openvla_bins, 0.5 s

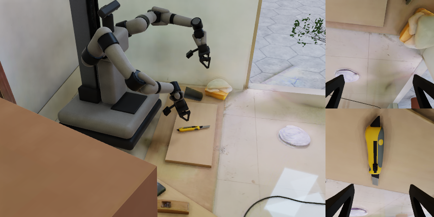R 134 44 2019, 34 71 62, -23 -57 79, 72. L 275 -280 2111, 32 79 52, 7 -57 82, 89. Camera 1309, 0 -83 -56

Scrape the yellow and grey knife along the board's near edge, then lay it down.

125 115 116 128 128 128 204 128 128 128 128 128 128 253
